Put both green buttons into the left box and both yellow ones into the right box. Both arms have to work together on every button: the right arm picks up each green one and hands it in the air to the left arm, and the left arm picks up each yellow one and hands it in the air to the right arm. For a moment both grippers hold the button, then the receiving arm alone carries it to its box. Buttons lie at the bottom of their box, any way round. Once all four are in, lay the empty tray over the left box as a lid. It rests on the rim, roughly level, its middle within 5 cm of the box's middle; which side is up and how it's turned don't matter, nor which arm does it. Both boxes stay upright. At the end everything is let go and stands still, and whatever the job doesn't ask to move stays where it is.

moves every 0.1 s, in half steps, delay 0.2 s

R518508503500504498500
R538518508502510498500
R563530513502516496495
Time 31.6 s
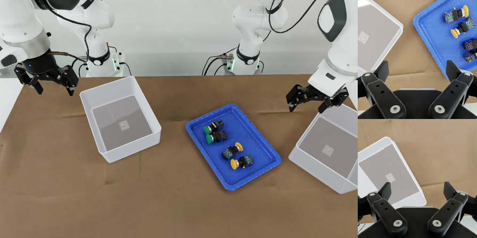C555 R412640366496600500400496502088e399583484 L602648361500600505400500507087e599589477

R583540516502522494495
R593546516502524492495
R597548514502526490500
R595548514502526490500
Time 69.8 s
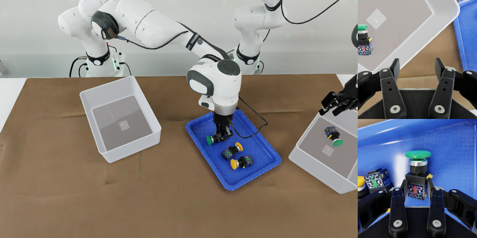C555 R548711373508599490472512595037e448625453 L638671376479598499403479490058e607585488

R511540513 L502500496
R511540513 L502500496
R511540513 L502500498
R511540513
R517558521506498502490 L474498503498500506500
R523578527510498502490 L446496506497500512500
R523578527510498502490 L421494510497500516500
R523578527510498502490 L409492516497500518500
R521556529508498502490 L405490520497500518500
R521536531508498502490 L407488520497500518500
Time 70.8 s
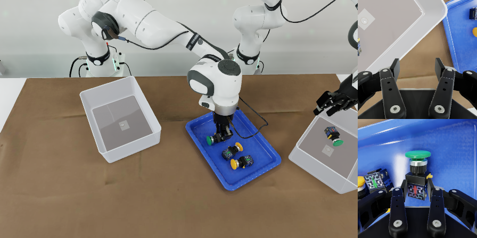C555 R548711373507599490472511595037e448626453 L629671376471596497405471490058e607585490

R518506537506494500490 L413490520497500516504
R516478541506492498490 L417490518497500516500
R510466539506490498490 L435494515497500512500
R502458534500478492490 L433494513497500514500
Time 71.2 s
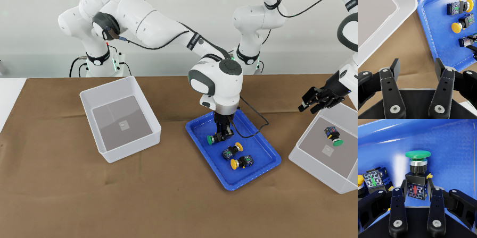C555 R549711374507599491472511595037e449626453 L616670378463593497407463490059e605584494

R495450528495466486490 L425492513497500516500
R489448530491456482490 L415490514499500518500
R478450533489452479490 L409490516497500518500
R472452539489450479490 L407490516497500518500
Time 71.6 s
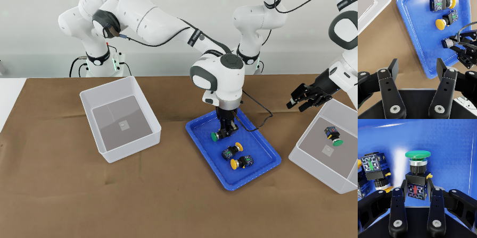C555 R553707377514598489461516591037e447622454 L604669380455589496411454491062e604583497

R470452543489448479490 L407488516497500518500
R472454545489448479490 L409488518497500518500
R474454545489448477490 L409488516497500518500
R474456543487450477490 L409488516497500518500
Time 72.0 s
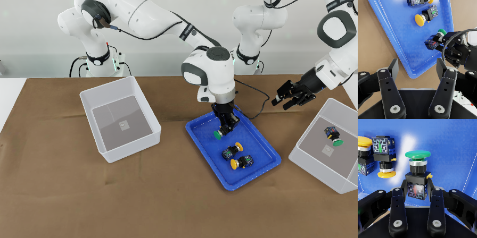C555 R553701380526595486442527577037e440613455 L589667382446584495417446491062e603582500

R474456541487450477490 L409488516497500518500
R474456539487450477490 L409488516497500518500
R476456539485450477490 L409488516497500518500
R476456535485452477490 L417488514497500518500
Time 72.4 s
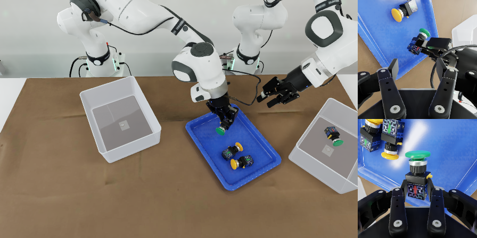C555 R553697384540591488429539559037e432607456 L575666384438578494422437492062e602582503

R478456535485452477490 L425488513497500516500
R479466527489466483490 L452490508496500510500
R479466525487466483490 L466492506496500508500
R481464527485462481490 L472492505496500506500
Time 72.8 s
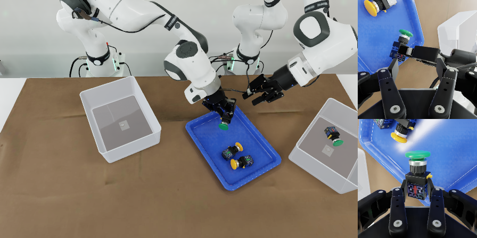C555 R553692388552585493423550539037e425604454 L563665386431573494428431491062e601582505

R483460531485456479490 L480492503
R483460527485458479490 L486492501
R485468519489468481490 L492492500
R489476516491472484490 L494492500
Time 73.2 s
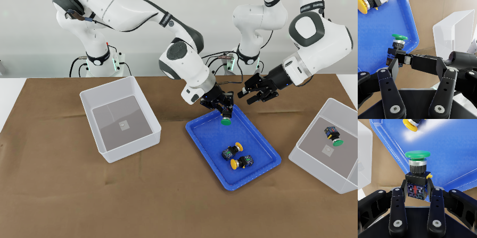C555 R552688392560580499421559519037e419603453 L561665386430571493429430491062e601582506

R495480516491474484467 L496494500
R499484518493474482476
R499486516495476484485
R500500500500500500500
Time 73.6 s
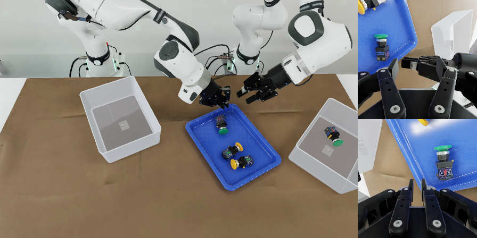C555 R551684394563578502423563507008e415602452 L560664386430571493430429492062e601582506

R500500500500500500500 L500500500
hold
R502492500
R498490496
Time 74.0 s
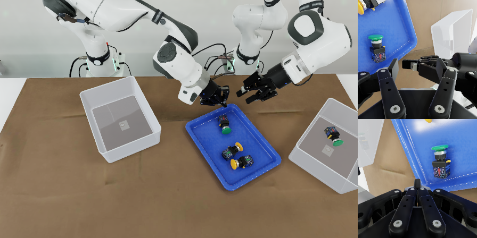C555 R551685395564577504423564503000e414603451 L560664386430571493430429493062e601582506

R498490494
R498492496
R498492498
R496496500
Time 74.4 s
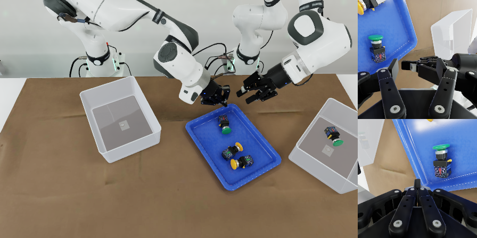C555 R551684395564576504424564503000e414603451 L560664386430571493430429493062e601582506

R496496500
hold
hold
R498502504
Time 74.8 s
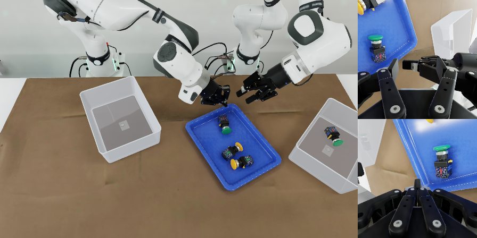C555 R551683394565576503424565504000e414602451 L560664386430571493430429493062e601582506

R498504504
R498504504
R498504504
R498504504
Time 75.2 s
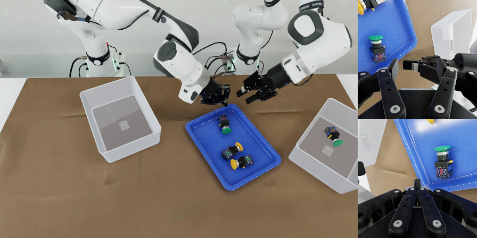C555 R551683394565576503424565503000e414602452 L560664386430571493430429493062e601582506

R498510504500498508532 L518500503502498498500
R498514504499498514532 L534500504
R502518502497496524537 L562500507502500494500
R506516498495496530523 L585500514502502492500
R508512494495498532509 L589500518502504490500
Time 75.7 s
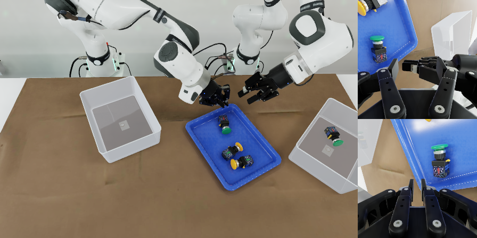C555 R550686396561579505421561501029e416602453 L563664385430570491430429492062e602582507

R508516490494498534506 L597498520505504488500
R507522488494498538506 L599498520505504488500
R507526484494500536506 L591498518505504488500
R509532482492500540507 L581498514505504488500
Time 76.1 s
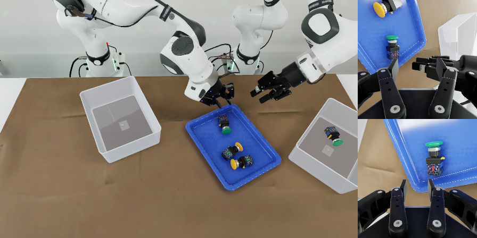C555 R551688397548588505412548496044e422602455 L576664388432573491428431492062e603582508

R513540483492498544507 L572498511505504488500
R519550481492498548513 L550498508504504490500
R525558477494498548506 L532498505504506492500
R527564471494500548511 L520498505504506494500
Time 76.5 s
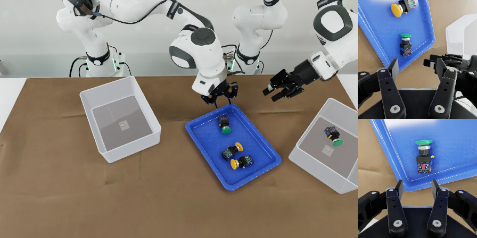C555 R549689399528596503404528491052e430605457 L585664389434575491426433491062e604582509

R526570467492500546505 L516498505504506494500
R526576463492504534506 L516500503504504494500
R524580463493506524500 L516500503504504494500
R516586463493508514500 L514500501504502494500
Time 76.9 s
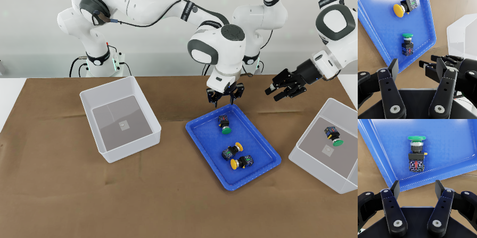C555 R550693400508600502401508486063e440612457 L586664389434575491426434492062e604582509

R508588462494508508500 L510502498
R502572464494508506500 L504504496
R504564466494508504500 L498506496
R507560470492508504500 L496506494
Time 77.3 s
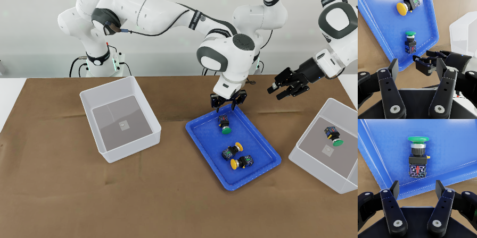C555 R552702399501600502401501485064e446620455 L588663390436576493424435493062e604582509

R507560470492508502500 L496506494
R509560472492508502500 L498504496
R507560472492508502500
R507558474492508504500
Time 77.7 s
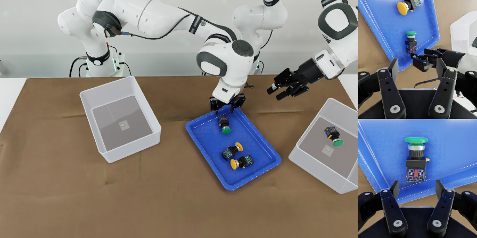C555 R552705399501600503401501486064e447622455 L588664390436577494424436492062e604582508

R505556474492508504500
R505556476490508504500
R507554474490506502500
R507548476490506502500
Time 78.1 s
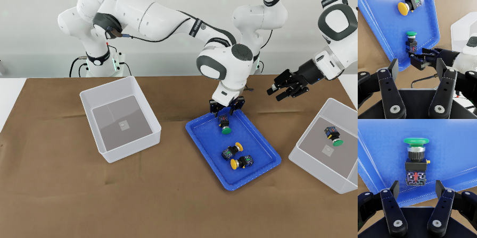C555 R552708399501600503401501486064e447623454 L588664389436577494424436491062e604582507

R505544478492506504500
R503540480492506504500
R503538478492506504500
R503538478492506504500
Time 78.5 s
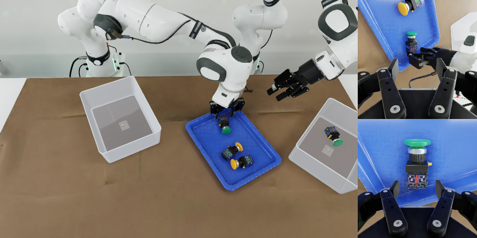C555 R553710398501600503401502486064e448624454 L588664389436577494424436491062e604582507

R503538478492506504500
R505534480492506502500
R507524486494504502500
R506510490
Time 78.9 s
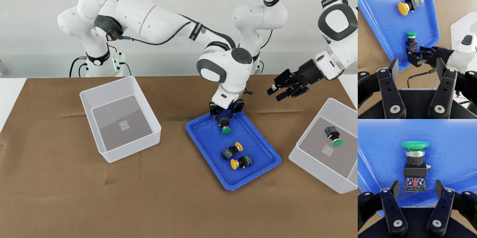C555 R552713397500600500401500488064e448625453 L588664389436577494424436491062e604582507

R504498494
R504492498
R500492500
R496496502
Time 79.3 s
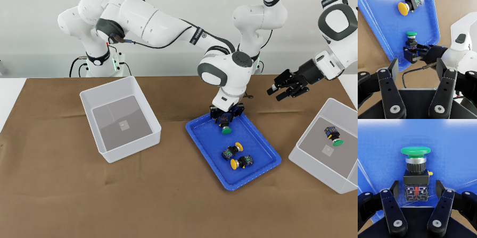C555 R553715395500600498401500489064e449627453 L588664389436577494424436491062e604582507

R494498504
R494500504
R494500504
R494500502
R496500502
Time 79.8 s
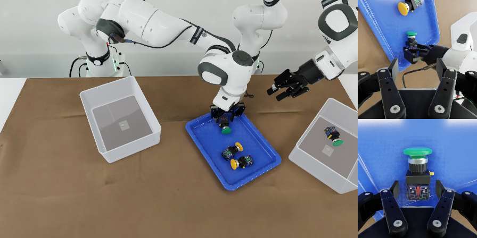C555 R553715395500600499401500489064e449627453 L588664389436577493424436491062e604582508

hold
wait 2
R496504502502500500494
R494508504502500500494
R496508504502500500460
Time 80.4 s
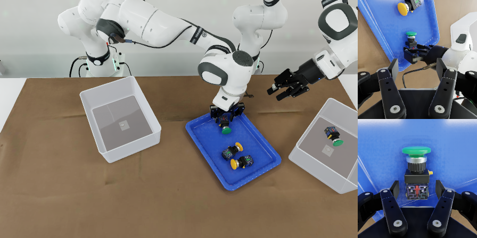C555 R553715396499600499401499489064e449627453 L588663389436577493424436492062e604582508

R496508504502500500460
R496508504502498500460
R498506504502498498461
R498506504502498498461
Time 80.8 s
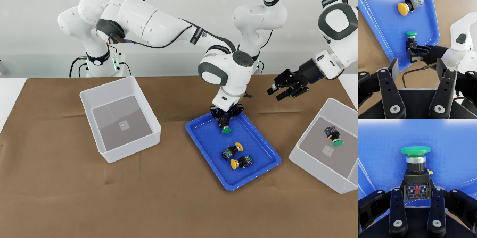C555 R553715396499600499401499489039e449627453 L588664389436577493424436491062e604582508

R498506504502498498461
R498506504
R498506504
R498506504
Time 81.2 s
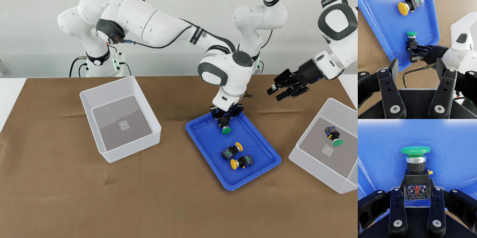C555 R553715396499600499401499489039e449627453 L588664389436577493424436491062e604582508

R498506504
R498506502
R498506502
R498486504
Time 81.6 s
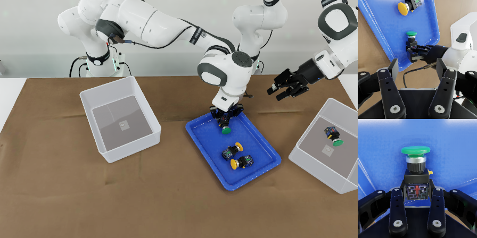C555 R553715396500600500401500489039e448626452 L588664390436577493424436491062e604582508

R498464502
R498436502500498498490
R498406502500498494490
R496394502500498494490
R496394504503500480490 L494500498
R496406508508500466490 L488500497500500502500
R496418510508500456490 L476500497500500504500
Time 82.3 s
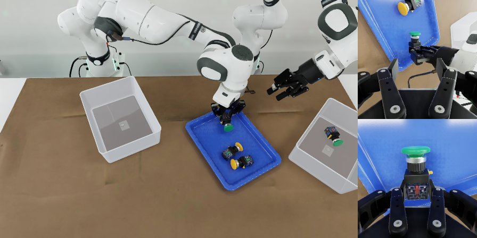C555 R554707395503600499401503489039e446624453 L588664390436577493424436492062e604582508

R486426507508500450490 L464500494
R481428511506500450490 L448500492500500508500
R481428513506500450490 L434498491499500512500
R481430513506500454490 L430496489499498514500
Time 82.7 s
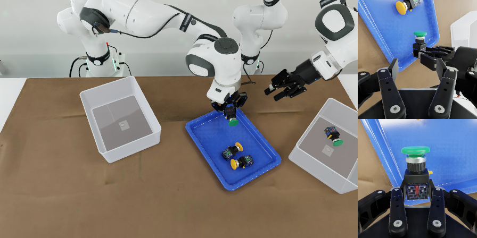C555 R557695394529596503405529490039e435614452 L584664389436577494424436492062e604582508

R483436513504502458490 L436498489497498514500
R486446509504502464490 L448498490497498512500
R490452508501502468490 L458498490500498510500
R492456504501502472490 L466496490500498510500
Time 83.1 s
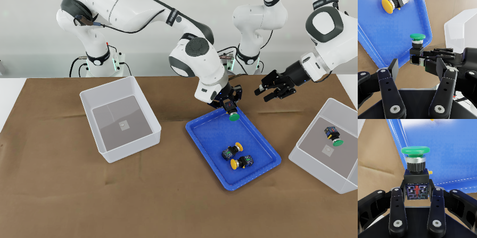C555 R556687395551586506414551491039e425607451 L575665389433574494426433493062e603582508

R494458502501502476490 L472494489500496510500
R494460500501502478490 L474496489500496510500
R494464498501502482490 L478496489500496508500
R494464496501502482490 L478496491500498508500
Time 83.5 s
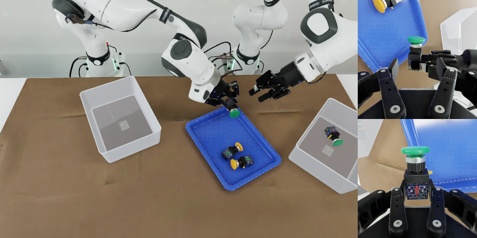C555 R556683396561579507422562492039e419605451 L571665389432573494427432493062e603582508

R496464496501502482490 L478496489500498508500
R496466494501502482490 L478496489500498508500
R496474494501502486490 L484496489500498508500
R498482494502502490490 L488498489500498506500
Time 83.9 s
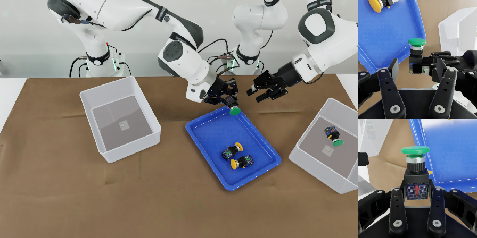C555 R556680397566574508426567492039e416604450 L569665389431573494428431493062e603581507

R500486494502502494490 L490498490500496506500
R502486492 L492498490500496506500
R504486492 L490496490500498506500
R502486492 L492498492
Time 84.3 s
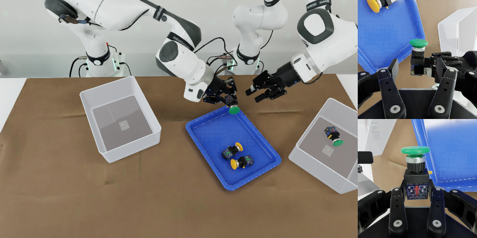C555 R555679397569572508428569492039e414604450 L568664388431572494428431493062e602581507

R500488492 L496500494
R500490494 L498502494
R500492496 L500502494
R500494496 L500504496
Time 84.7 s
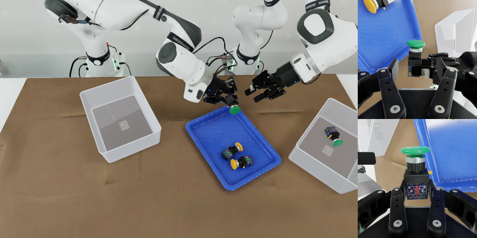C555 R556678396570571508430571493039e414603450 L567664388430571493430429492062e602582507

R498496498 L500504496
L502502496
L502500496
L502498496
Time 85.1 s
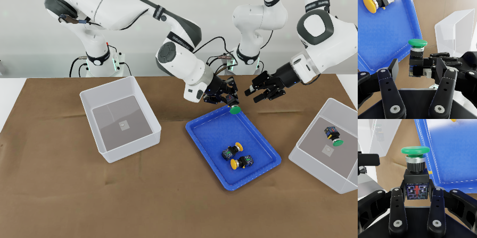C555 R556677395571570507430571493039e414603450 L567664388430571493430429492062e602582507

R498504502 L502496496
R498504502 L502496496
R498504502 L502496496
hold
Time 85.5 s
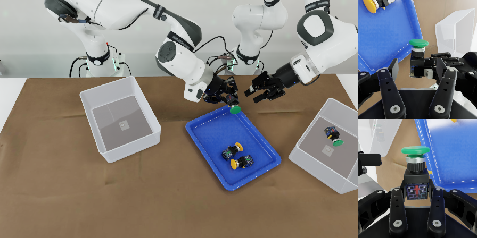C555 R556677396570571507430571493039e414603450 L567664388430571493430429492062e602582507

hold
hold
hold
hold
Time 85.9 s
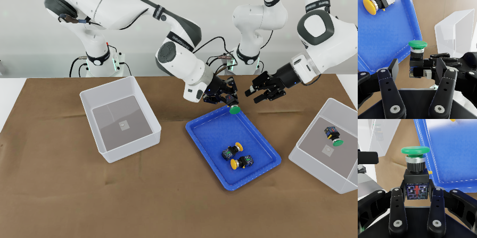C555 R556677396570571508429570493039e414603450 L567664387430571493430429493062e602582506

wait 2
L486514501
L472528503502498502500
L454546500
L446556502
L446560502
L454552504
L464542504500496498500
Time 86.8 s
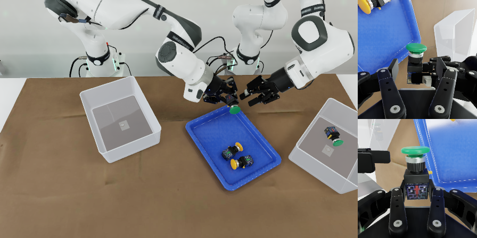C555 R556677396570571508429570493039e414603450 L561670386428570494431428492062e601582503

L478528505
L482522505
L484520505
L482522507
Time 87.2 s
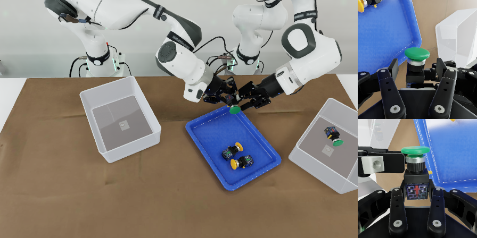C555 R556677396570571508429570493039e414603450 L557674386428570495431428491062e600582501

L480524507
L480524507
L480524505
L484522505
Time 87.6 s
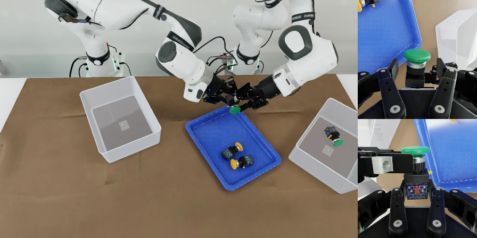C555 R556677396570571508429570493039e414603450 L555676386428569494431428490062e600582500

L488518505
L492514508
L494510508
L496508508
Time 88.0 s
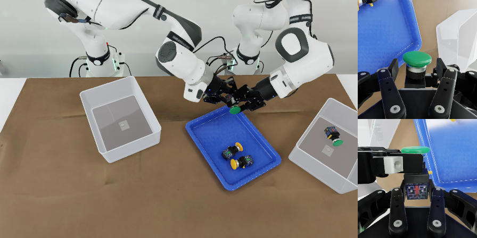C555 R556677396570571508429570493039e414603450 L553678385428570494431428490062e600582499

L496506508498498498460
L496502508498500498460
L498498508498500498460
L500494506498500500460
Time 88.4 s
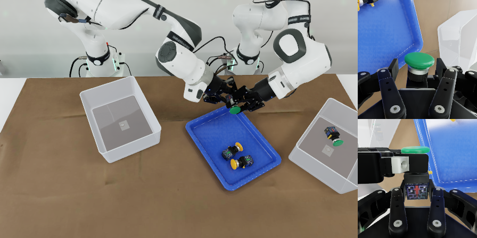C555 R556677396570571508429570493039e414603450 L553679386429570494430429490054e600582499

L504494504500498500469
L504494504500498500469
L502494504500500500469
L502494502
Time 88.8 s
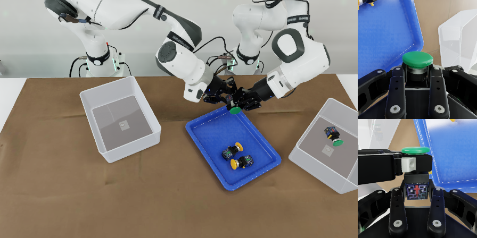C555 R556677396570571508429570493039e414603450 L553680386430571493430429491031e600582500

L500494502
L500496502
L500496502
L500496502
L500496502
L500496502
L500496502
L500496502
L500496502
L500496502
L500496502
R500502500500500500525 L500496502
R498502500500500500525
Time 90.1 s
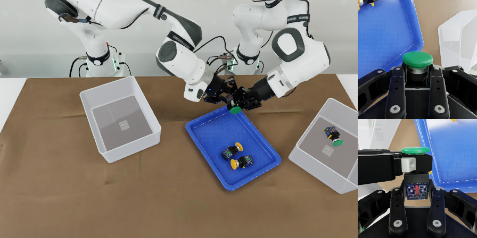C555 R556677396570571508429570493039e414603451 L553679386430571493430429491031e600582500

R498502500500500500525
R498502500500500500518
R500502500500500500505 L504506492
L506514492
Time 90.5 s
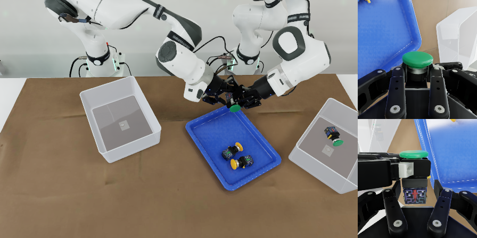C555 R556677395570571507429570493064e414603451 L552677387429570494431428492031e600582501

L506514492
L506514492
L504514494
L502514494
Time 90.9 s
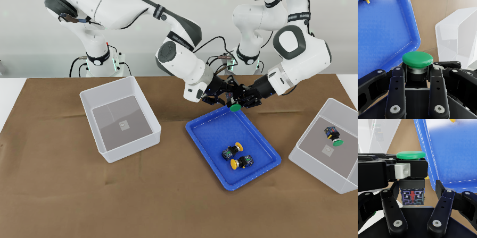C555 R556677395570571507429570493064e414603451 L552677387429570493431428491031e600582501

L502512494
L500510496
R492492502 L516490497
R484482499 L534472498
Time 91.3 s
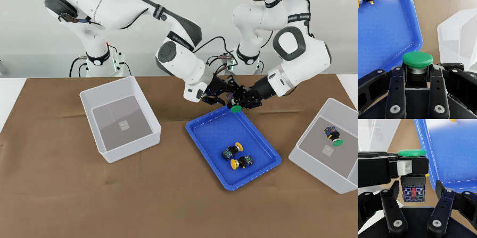C555 R556677396570571507429570493064e414603451 L553679387429570493430429490031e600582501

R470468499 L561464489498502494490
R456456498 L579460484500504490490
R444450499 L589460480501504486490
R448460504 L565466485500504490490
